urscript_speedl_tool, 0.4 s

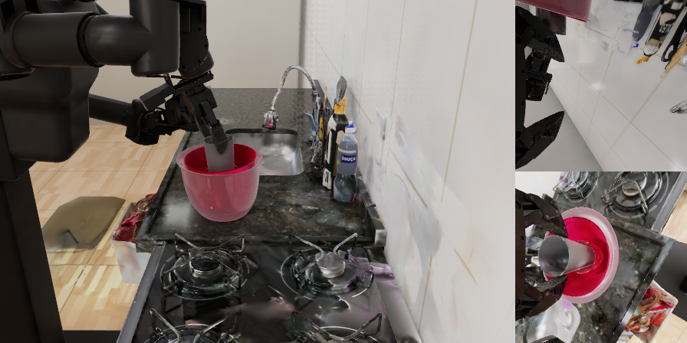R -98 450 1139, 29 95 10, -42 3 91, 76. L -132 348 1310, 70 -54 -46, -25 -79 56, 95. Camera 747, 0 41 91, 100 0 0

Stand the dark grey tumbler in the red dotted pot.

speedl(in_tool([0.006, -0.001, 0.020, 0.00, 0.00, 0.00]), a=5) # right
rq_move(162) # right
speedl(in_tool([0.000, 0.000, 0.000, 0.00, 0.00, 0.00]), a=5) # left
rq_move(0) # left
